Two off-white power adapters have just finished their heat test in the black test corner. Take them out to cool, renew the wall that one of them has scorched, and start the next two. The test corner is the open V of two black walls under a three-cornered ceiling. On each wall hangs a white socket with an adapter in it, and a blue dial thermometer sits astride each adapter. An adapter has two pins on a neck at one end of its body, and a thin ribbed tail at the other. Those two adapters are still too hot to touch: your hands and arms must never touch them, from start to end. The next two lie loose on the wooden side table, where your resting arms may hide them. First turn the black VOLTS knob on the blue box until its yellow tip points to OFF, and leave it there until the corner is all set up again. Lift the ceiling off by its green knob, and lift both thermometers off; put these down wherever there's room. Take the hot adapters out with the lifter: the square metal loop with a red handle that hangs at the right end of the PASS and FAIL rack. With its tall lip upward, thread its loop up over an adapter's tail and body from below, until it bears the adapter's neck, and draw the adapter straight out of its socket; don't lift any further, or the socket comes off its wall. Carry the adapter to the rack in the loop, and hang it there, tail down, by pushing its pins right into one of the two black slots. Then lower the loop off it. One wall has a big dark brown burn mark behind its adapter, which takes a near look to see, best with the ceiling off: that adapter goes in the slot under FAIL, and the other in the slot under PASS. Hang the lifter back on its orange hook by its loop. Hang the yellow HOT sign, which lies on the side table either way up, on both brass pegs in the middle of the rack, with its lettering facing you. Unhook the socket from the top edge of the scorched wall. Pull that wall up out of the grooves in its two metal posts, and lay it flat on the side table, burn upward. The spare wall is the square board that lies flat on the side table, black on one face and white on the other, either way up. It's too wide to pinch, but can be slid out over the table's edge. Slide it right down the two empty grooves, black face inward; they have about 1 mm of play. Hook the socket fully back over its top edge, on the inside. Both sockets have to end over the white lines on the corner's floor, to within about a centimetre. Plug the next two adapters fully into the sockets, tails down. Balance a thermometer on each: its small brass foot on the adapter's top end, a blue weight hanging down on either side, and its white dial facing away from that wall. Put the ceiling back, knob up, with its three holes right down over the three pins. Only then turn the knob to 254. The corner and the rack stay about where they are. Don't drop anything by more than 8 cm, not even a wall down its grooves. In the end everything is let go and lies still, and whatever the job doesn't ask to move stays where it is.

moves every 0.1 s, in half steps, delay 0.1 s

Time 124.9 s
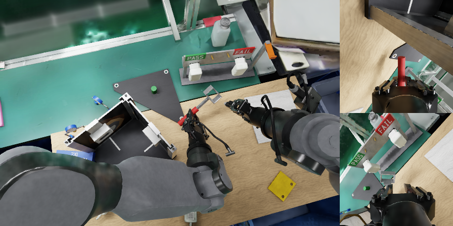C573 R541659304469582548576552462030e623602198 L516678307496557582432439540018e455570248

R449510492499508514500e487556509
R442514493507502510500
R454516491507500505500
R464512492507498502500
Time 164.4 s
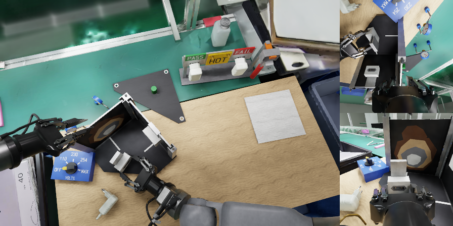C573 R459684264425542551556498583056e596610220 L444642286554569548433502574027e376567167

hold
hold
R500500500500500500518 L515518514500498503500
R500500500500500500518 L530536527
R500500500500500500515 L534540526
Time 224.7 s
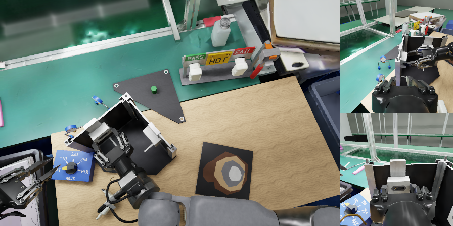C573 R446660285440535572576498565056e582630222 L424645261550558564579499439027e398542146

R500516500
R501508501
R501504501
R500504500
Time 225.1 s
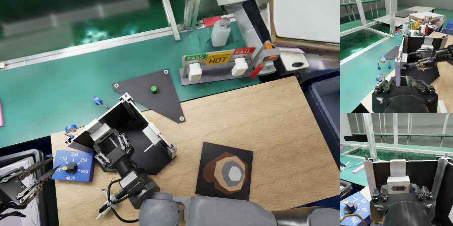C573 R446661285439535572576499565056e582632221 L424645261550558564579499439027e398541146

R500504500
R500504500
R500504500
R500504500
R500504500
R500504500
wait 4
R500502500500500500519 L512506484490500507521
R500502500500500500519 L523512466482500513521
R500502500500500500516 L535516452475502520514
R500496500501500501505 L541524444470502524500
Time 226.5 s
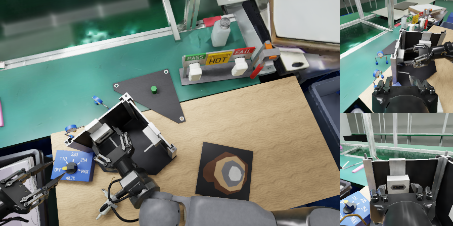C573 R446662285440535572576499565071e583633221 L427647257546567559579499439046e403537145

R517486480 L544526444469502525500
R535476458 L544532444468502524500
R532462452 L541536447469502525500
R522452459500496500500e530504486 L539540448469502525500e545470538
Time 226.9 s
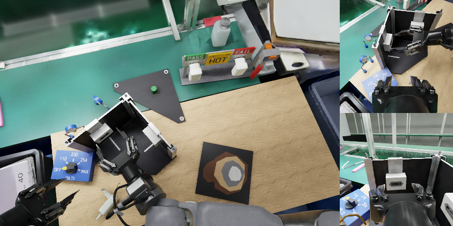C573 R451660281440535572577499564073e586633219 L435653245533585541579499439047e416528148

R514434474499496499500e519496494 L539544451466504525500e534474553
R509424483 L539548454468504524500
R505396490499498499500 L535552458469504525500
R506382495 L532556455469504525500
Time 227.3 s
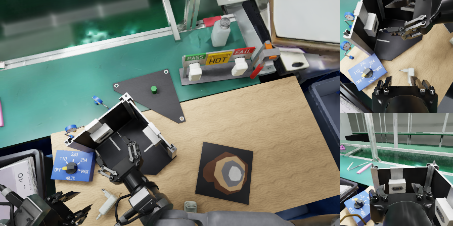C573 R455649276440538570576499565073e590630219 L442663236517596520580499440047e425523160

R510376496501498499500 L527548465473504521500
R519392491499498496500e513408515 L521540470478504517500
R534410490e532404503 L512528481484502512500
R549424491501500499500 L508518490490502507500e540498547
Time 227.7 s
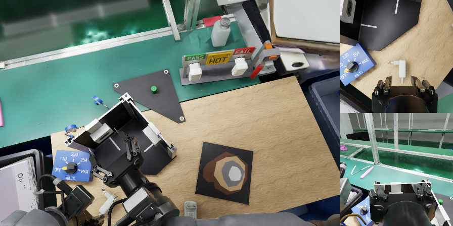C573 R458628274440542569575499566073e592616221 L447672229503600503579499439047e433520178

R566450484499500499500 L501508499e528498526
R579456480500500497500e576444456
R595478474e594446437
R605486473501502499500
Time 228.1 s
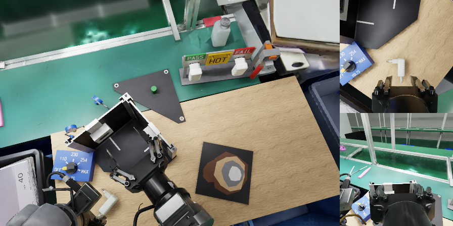C573 R474619272442544568576499565073e606606214 L447673228501600500579499438047e437520183

R599510473
R585516475499500499500
R568538479e563492424
R555546483e552492429
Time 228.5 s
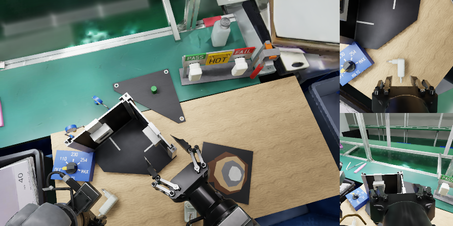C573 R492621268443545568576499564073e622604200 L447673228501600500579499438047e437520183

R542572487503500500500
R530588489
R516608485500500503500
R510604491
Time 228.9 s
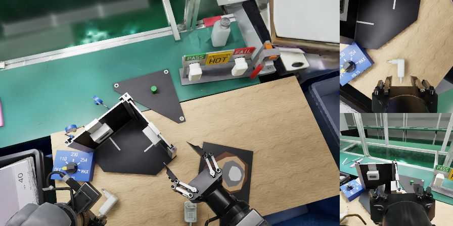C573 R501634267443544570577498564073e631608187 L447673228501600500579499438047e437520183

R503588489499500501500
R503562494500502503500
R501530499
R500512497
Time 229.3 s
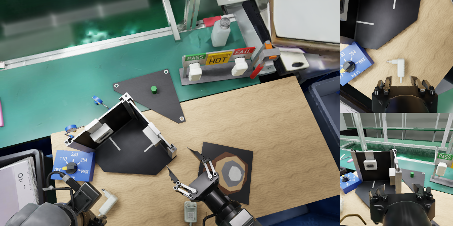C573 R503653265443542571578499563073e632617183 L447673228501600500579499438047e437520183

R500496500
R500496500
R500496500
R499496499
R500496500
R499496501
R497496500
R499496499
R499496499
R497496500
R497496500
R499496499
R499496499
R497496500
R497496500
R499496499
R499496499
R497496500
R497496500
R499496499
R499496499
R497496500
R497496500
R499496499 L500524500500498497500
R499496499 L501548499500498494500
R497496500 L497558494497498494500
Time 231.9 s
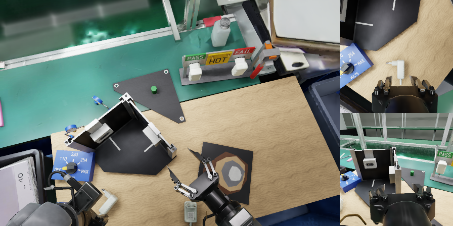C573 R503653265443542571578499563073e632617183 L448675229503600500579498438047e437520184

R497496500 L498556491
R499496499 L496544496
R499496499 L497534497
R497496500 L499524501
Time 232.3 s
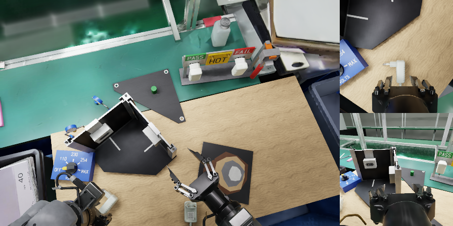C573 R503653265443542571578499563073e632617183 L448686228506600499579495439047e432525198

R497496500 L497520500e483514520
R499496499 L499510501e485510511
R499496499 L499504501
R497496500 L496500501
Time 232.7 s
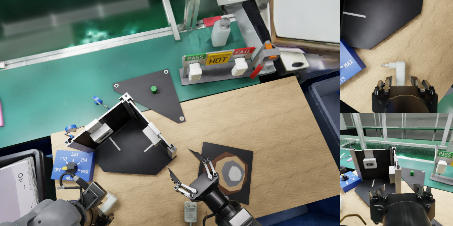C573 R503653265443542571578499563073e632617183 L448689228506600499579495439047e430528202

R497496500 L494500503
R499496499 L494500503
R499496499 L496500501
R497496500 L496500501
R497496500 L494500500
R499496499 L494500500
R499496499 L496502501
R497496500 L496500501
R497496500 L496500501
R499496499 L496500501
R499496499 L496500501
R497496500 L496500501
R497496500
R499496499
R499496499
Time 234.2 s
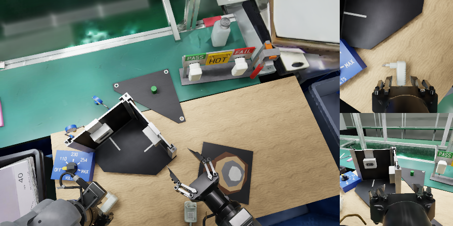C573 R503653265443542571578499563073e632617183 L448689228505600499579495439048e430528202

R497496500
R497496500
R499496499
R499496499
R497496500
R497496500
R499496499
R499496499 L500500500499500499460
R497496500 L500500500499500499460
R497496500 L501500501500498500464
R499496499 L503500500500498500477
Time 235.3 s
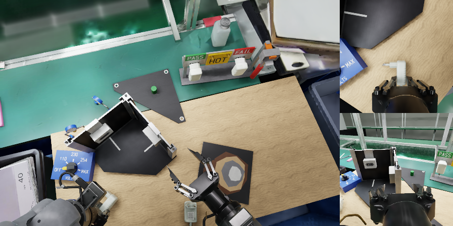C573 R503653265443542571578499563073e632617183 L447689228505600499579495439024e430528202

R499496499 L501500499500500500477
R497496500 L501500499500500500477
R497496500
R499496499
R499496499
R497496500
R497496500
R499496499
R499496499
R497496500
R497496500
R499496499
R499496499
R497496500
R497496500
R499496499
R499496499
R497496500
R497496500
R499496499
R499496499
R497496500
R497496500
R499496499
R499496499
R497496500
R497496500
R498472483499502511484 L500470500
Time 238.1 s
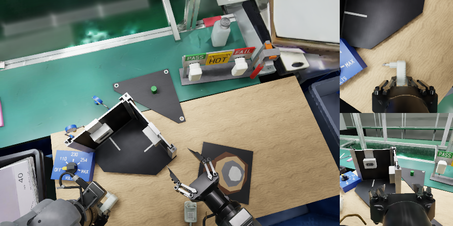C573 R503653265443542571578499563073e632617182 L448689228505600499579495439024e430527201

R499446466497504524484 L501438501
R492434461496504531489 L508422515506504495490
R485430465495504537500 L514418525512506492490
R479434473494504538500e504530478 L526416538519508488490
